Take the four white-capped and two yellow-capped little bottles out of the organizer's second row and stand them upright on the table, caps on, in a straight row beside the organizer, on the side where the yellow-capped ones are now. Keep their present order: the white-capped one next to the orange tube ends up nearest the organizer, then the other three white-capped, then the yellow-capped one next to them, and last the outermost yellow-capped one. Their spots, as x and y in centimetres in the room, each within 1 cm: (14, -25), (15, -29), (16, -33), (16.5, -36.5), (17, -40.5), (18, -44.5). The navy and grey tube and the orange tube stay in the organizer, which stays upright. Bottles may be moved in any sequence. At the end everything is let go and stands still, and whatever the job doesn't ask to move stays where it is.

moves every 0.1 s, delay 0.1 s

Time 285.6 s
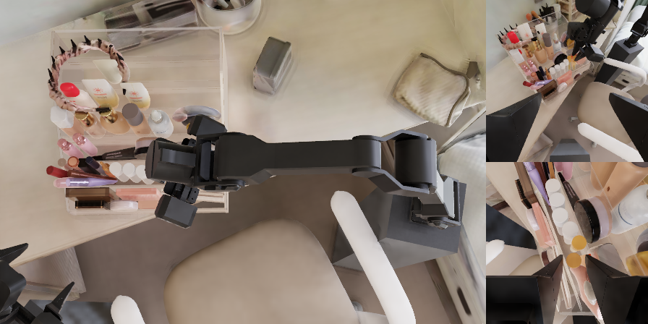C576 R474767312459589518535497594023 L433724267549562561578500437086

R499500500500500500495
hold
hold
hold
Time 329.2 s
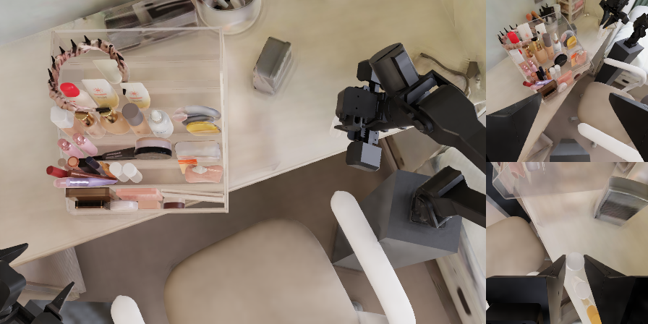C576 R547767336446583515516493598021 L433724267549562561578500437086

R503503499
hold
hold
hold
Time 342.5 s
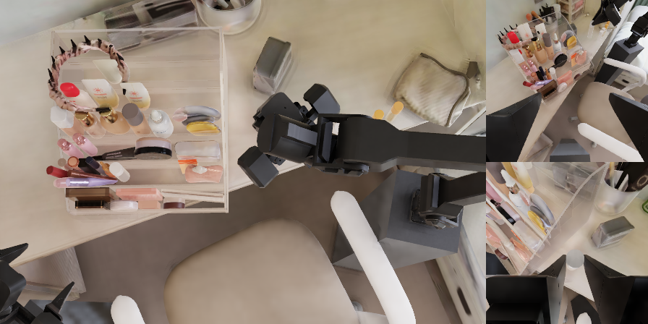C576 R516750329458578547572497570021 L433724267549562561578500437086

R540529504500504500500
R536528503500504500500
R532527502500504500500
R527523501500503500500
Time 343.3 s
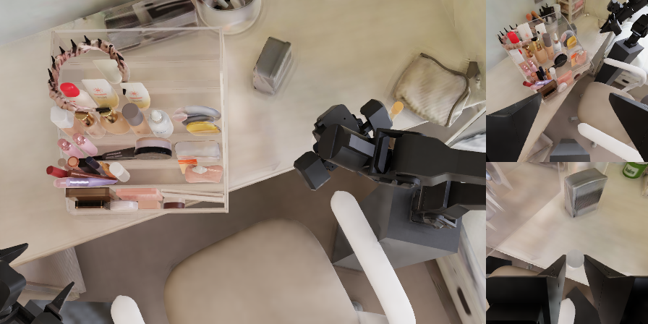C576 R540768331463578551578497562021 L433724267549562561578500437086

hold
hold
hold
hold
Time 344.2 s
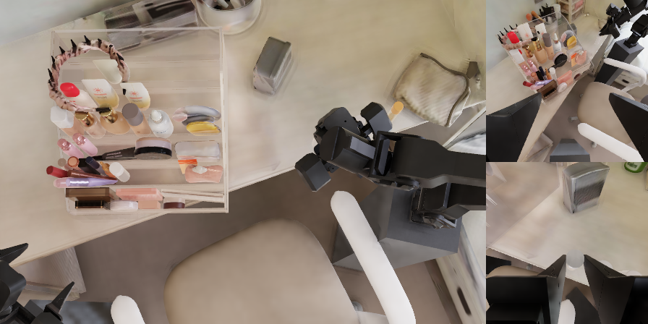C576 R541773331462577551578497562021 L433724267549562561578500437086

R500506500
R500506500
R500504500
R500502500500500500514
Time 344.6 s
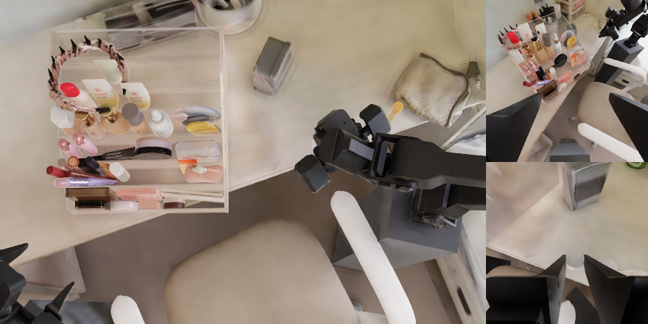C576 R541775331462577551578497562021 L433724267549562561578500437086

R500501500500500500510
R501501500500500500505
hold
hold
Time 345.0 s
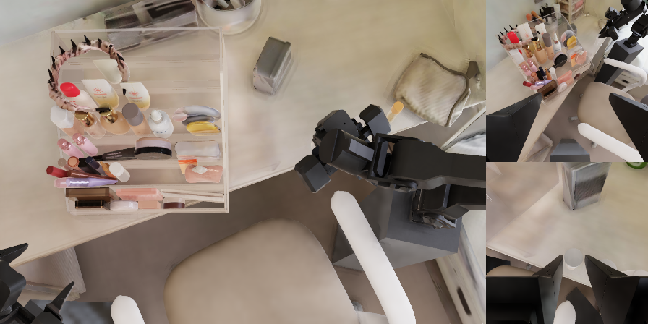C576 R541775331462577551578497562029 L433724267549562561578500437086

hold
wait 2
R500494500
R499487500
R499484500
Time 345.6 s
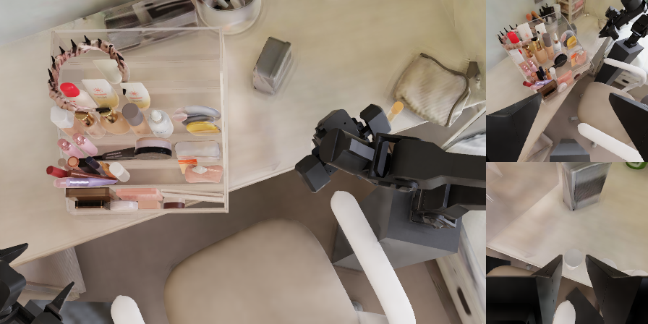C576 R541774331462577551578497562030 L433724267549562561578500437086

R500485500
R500485500
R500485500
R500492500
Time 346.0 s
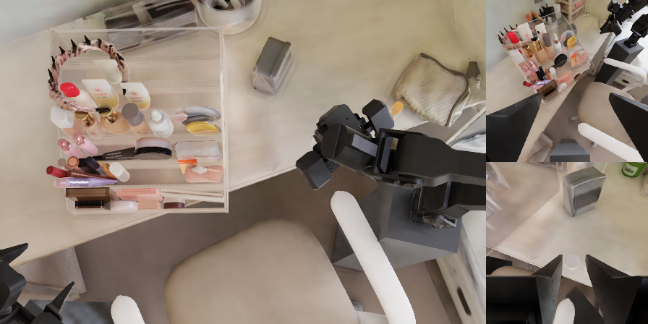C576 R541768331462577551578497562030 L433724267549562561578500437086

R500497500
hold
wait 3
R498499500
R493495500
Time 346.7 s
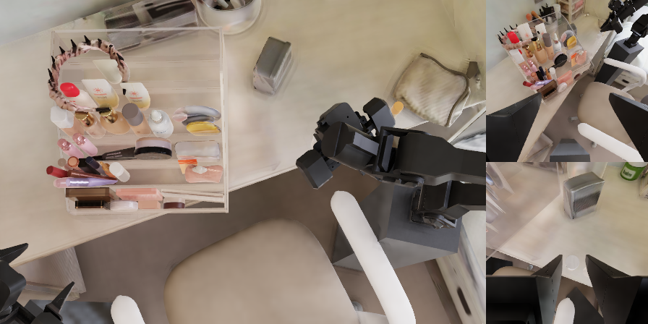C576 R540766331462577551578497562030 L433724267549562561578500437086

R484489500500498500500
R475483500501496500500
R467480500501495500500
R459477499501494500500
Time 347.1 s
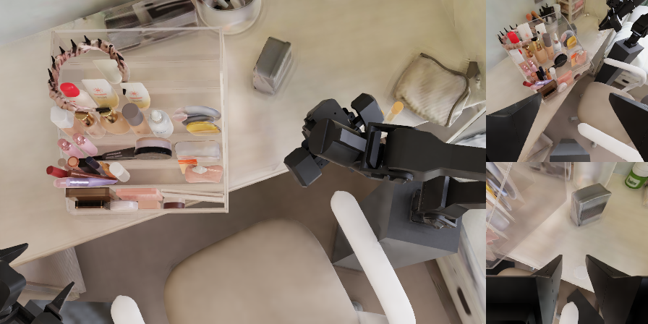C576 R533761332461577550576497565030 L433724267549562561578500437086

R452477499501494501500
R446479497502493500500
R440481494502493500500
R436484493502492500500
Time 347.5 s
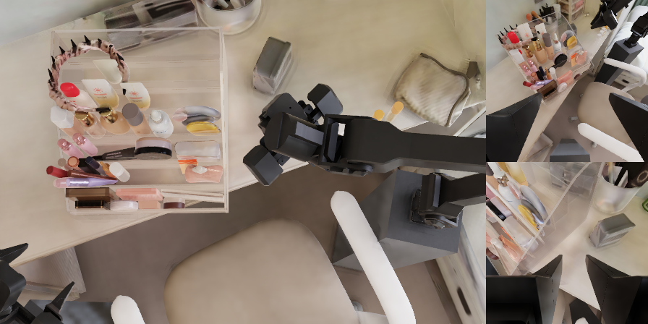C576 R513753331456576548570496571030 L433724267549562561578500437086

R434488491501492501500
R434494488501492501500
R433499486501492501500
R435505485502492500500
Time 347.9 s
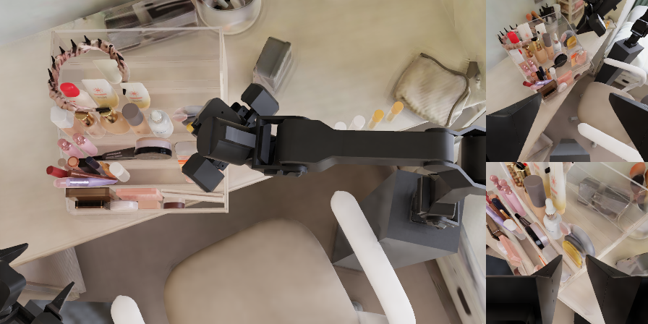C576 R486749327451575544562495578030 L433724267549562561578500437086

R439508483502492500500
R445512482502493500500
R450515481502493500500
R457515482501494501500
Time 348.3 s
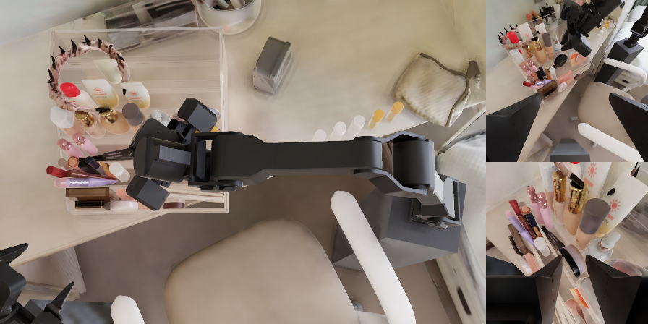C576 R464753321447574541554493584030 L433724267549562561578500437086

R465516485501495500500
R472514488501496500500
R480510491501497501500
R489508494
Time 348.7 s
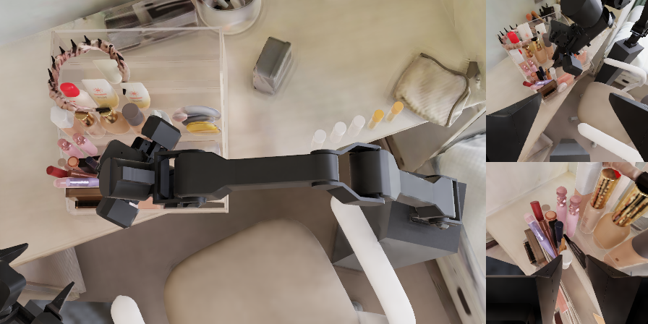C576 R449760314443573538547492588030 L433724267549562561578500437086

R496503498
hold
hold
hold
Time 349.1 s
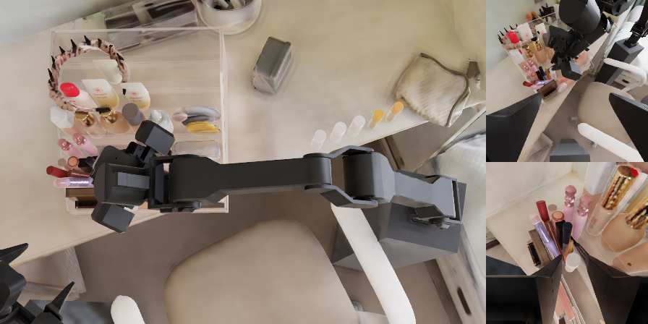C576 R447761313443573537546492588030 L433724267549562561578500437086

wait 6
R499506501
R497511502
R497514503
R497513503
R498511502
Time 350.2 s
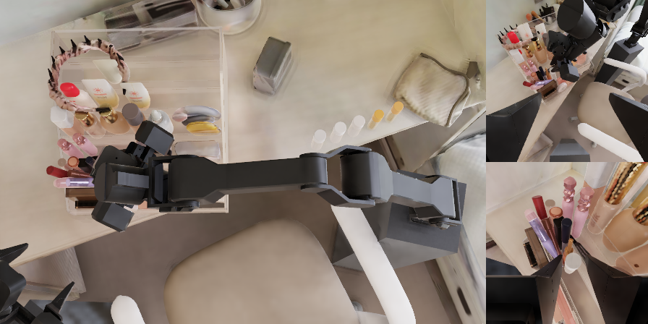C576 R446765314443573537547492588030 L433724267549562561578500437086

R499509500
R499505501
R499504500
R500502500500500499487
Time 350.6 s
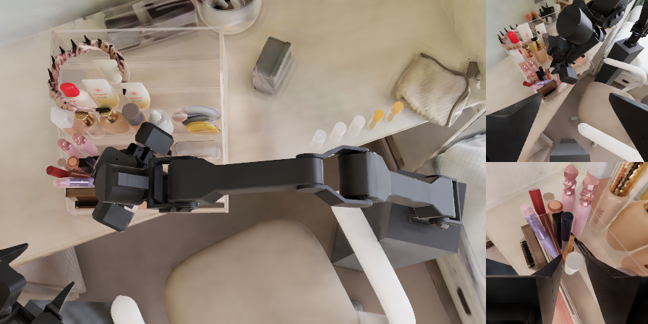C576 R445768314443573537547492588030 L433724267549562561578500437086

R500501500500500500487
R500500500499500500495
hold
hold
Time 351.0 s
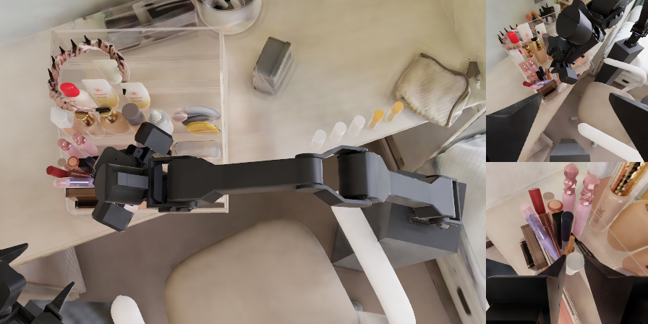C576 R445768314443573537546492588021 L433724267549562561578500437086

hold
R501495499500500500506
R502488498
R503486497
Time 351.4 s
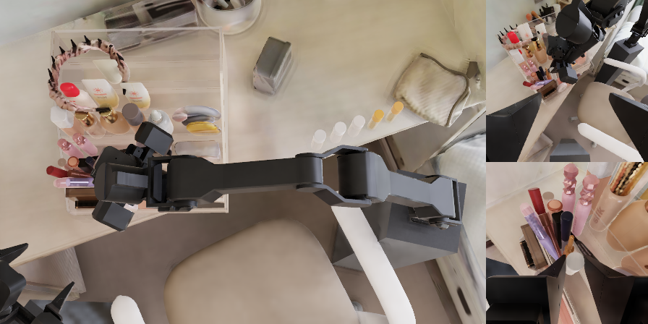C576 R445768315443574537546492588021 L433724267549562561578500437086

R503484497
R503484498
R503485497
R503485498
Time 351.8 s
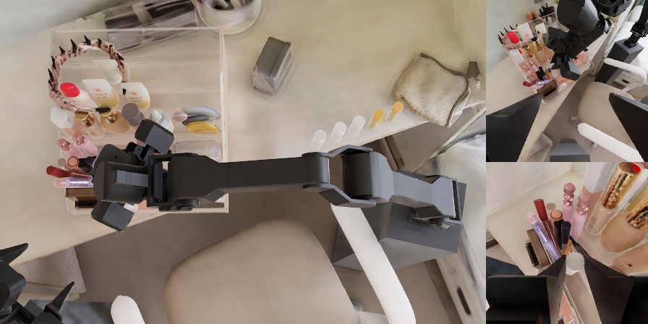C576 R447762314443574537546492588021 L433724267549562561578500437086

R502486498
R501485499
R501486499
R501484499
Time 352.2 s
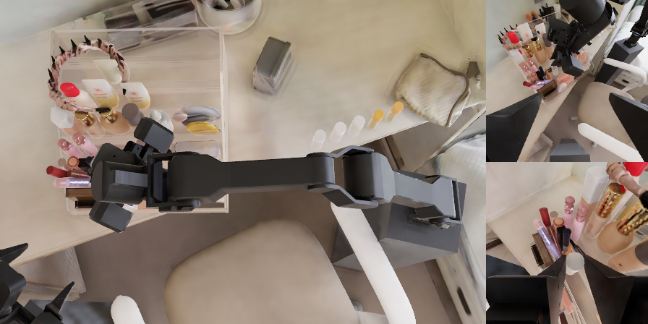C576 R447756313443573537546492588021 L433724267549562561578500437086

R500485500
R500485500
R500485500
R503488497
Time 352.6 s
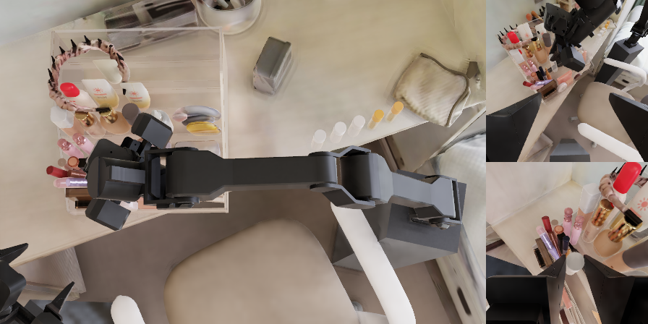C576 R447750313443573537546492588021 L433724267549562561578500437086

R507489495
R510489495
R510489495
R510489495
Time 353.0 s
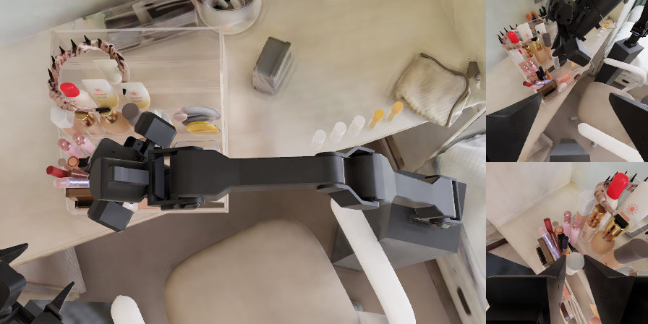C576 R450745311443573537546492588021 L433724267549562561578500437086

R510489495
R509489495
R506492496
R506491497
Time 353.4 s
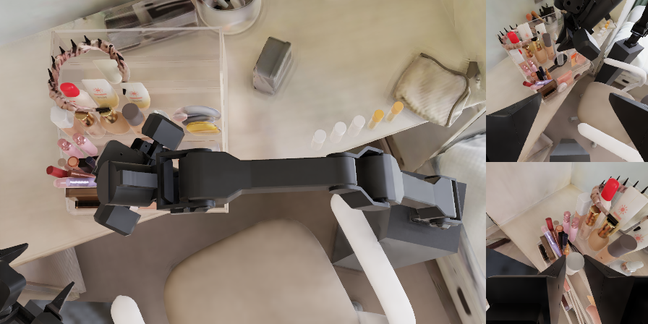C576 R453741309443573537546492588021 L433724267549562561578500437086

R508489495
R510487495
R510488495
R509489495
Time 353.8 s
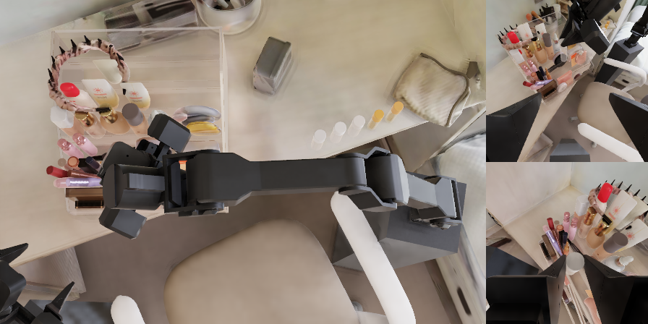C576 R456737308443573537546492588021 L433724267549562561578500437086

R509489495
R510489495
R507491497
R503496497
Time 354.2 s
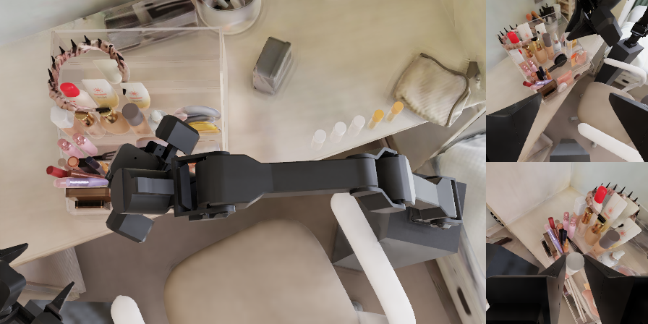C576 R460733306443573537546492588021 L433724267549562561578500437086

hold
hold
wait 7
R501500501
R504499506500499499500
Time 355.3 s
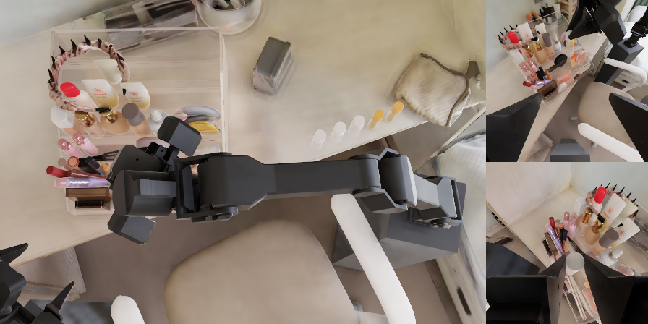C576 R460732306443573537546492588021 L433724267549562561578500437086

R508501511500497498500
R513502517499496497500
R518502521499496496500
R524502523499495496500
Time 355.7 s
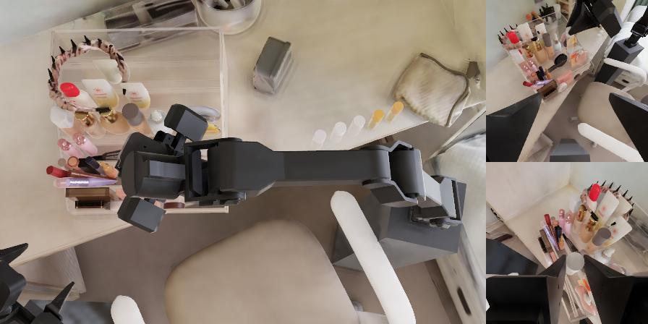C576 R464732311444575534543491590021 L433724267549562561578500437086

R529504525499493496500
R533506526499492496500
R537508525499492497500
R541510524499492497500
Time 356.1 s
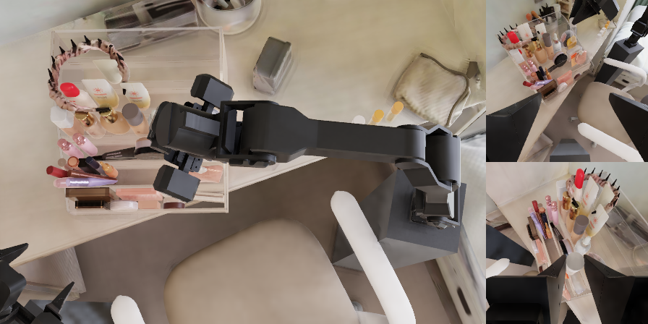C576 R476734321445579528534491593021 L433724267549562561578500437086

R544512519498491498500
R546514517498490499500
R547517513499490500500
R546519509499491501500
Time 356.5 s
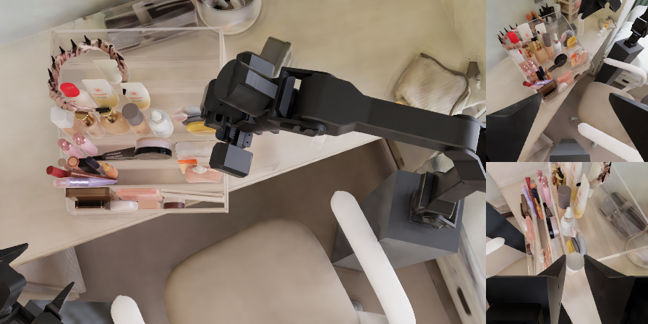C576 R492737328444580520524493597021 L433724267549562561578500437086

R545521504499491501500
R543522501500491502500
R540522499500491503500
R536522496500492503500
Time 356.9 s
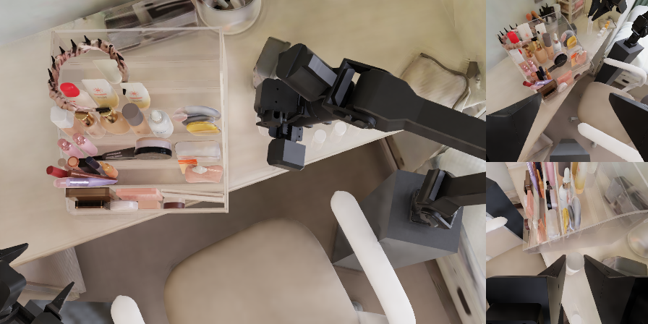C576 R510745331440579512513495599021 L433724267549562561578500437086

R532522494501493503500
R527521493501494504500
R522518494501495504500
R518515495501496503500
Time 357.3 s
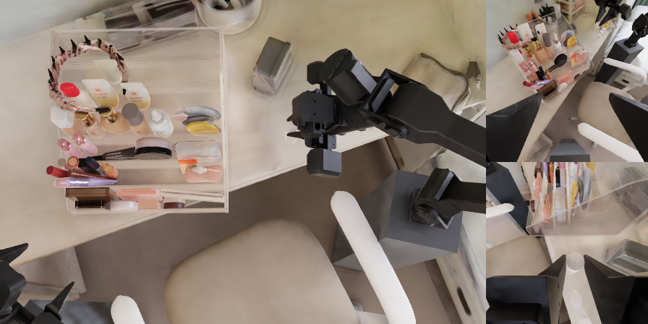C576 R524754329435576506502495600021 L433724267549562561578500437086

R513511496501497502500
R507507497
R503503498
hold
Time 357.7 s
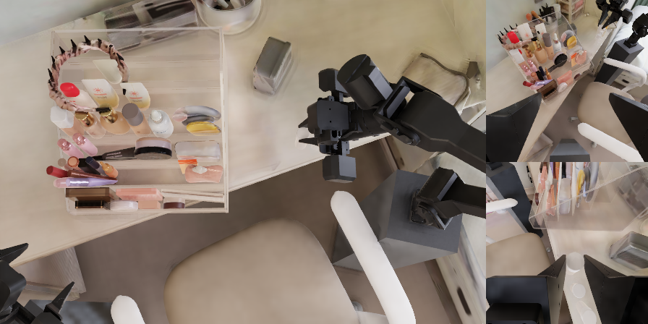C576 R529758327433574504499493600021 L433724267549562561578500437086

hold
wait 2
R500507500
R500512501
R500515500
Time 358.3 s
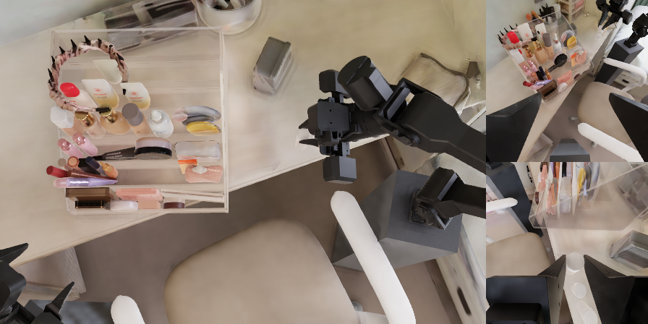C576 R529759327433574504499493600021 L433724267549562561578500437086

R500515500
R500515500
R500511500
R500511500
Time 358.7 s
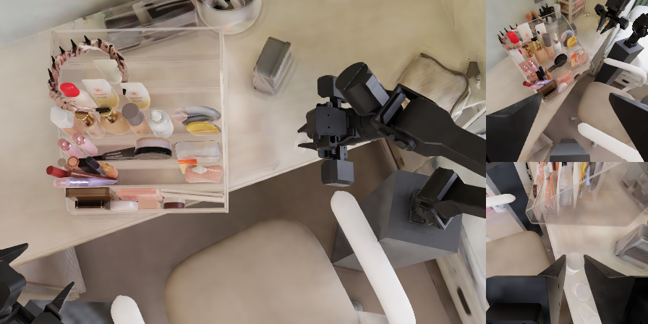C576 R529765327433574504499494600021 L433724267549562561578500437086

R500512501
R501516500
R500515500
R500516500
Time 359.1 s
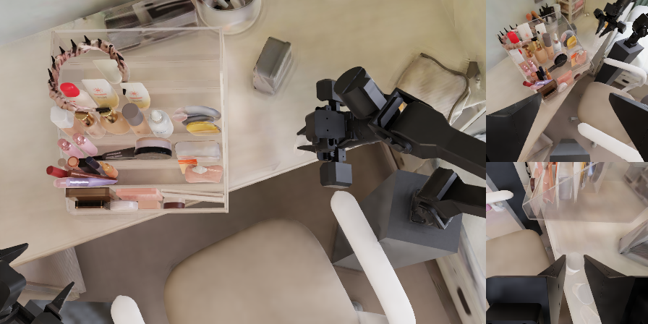C576 R529770327433574504499494600021 L433724267549562561578500437086

R500511500
R500508500
R500506500
R500505500
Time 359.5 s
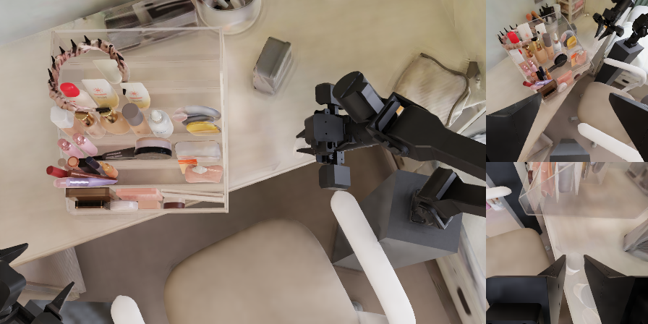C576 R529774327433574504499494600021 L433724267549562561578500437086

R500504500
R500502500500500500514
R500502500499500500512
R500501500499500499507
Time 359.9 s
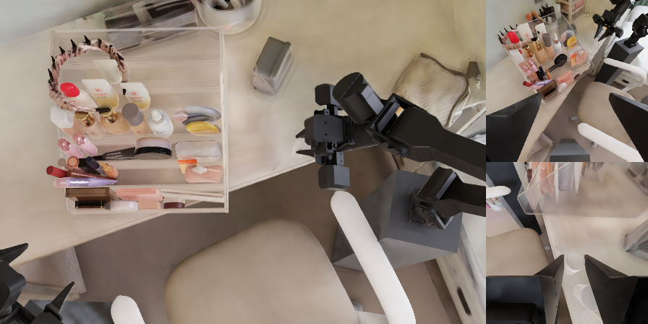C576 R529775327432574504499493600031 L433724267549562561578500437086

hold
hold
hold
hold
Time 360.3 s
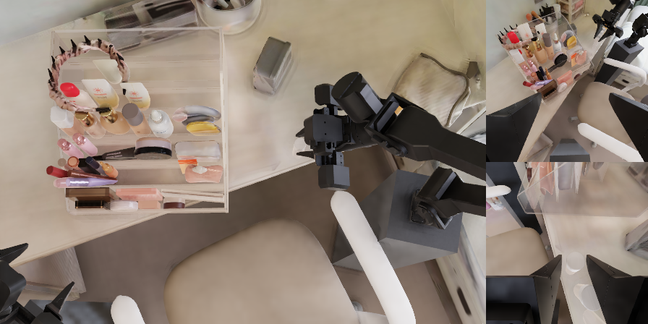C576 R529775327433574504499494600031 L433724267549562561578500437086

R500494500
R500488500
R500486500
R500489500
R500488500500500500529
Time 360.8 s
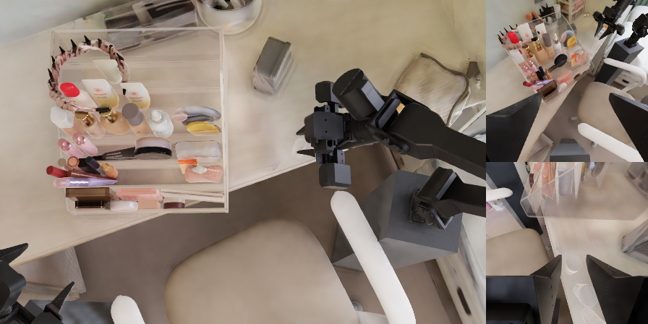C576 R529771327433574504499494600031 L433724267549562561578500437086

R500487500500500500529
R500484500500500501515
R500484500
R500484500
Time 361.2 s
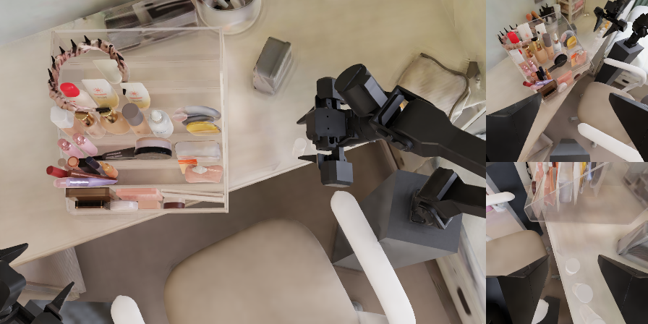C576 R529766327433574504499494600061 L433724267549562561578500437086

R499484500
R500490500
R499496500
hold
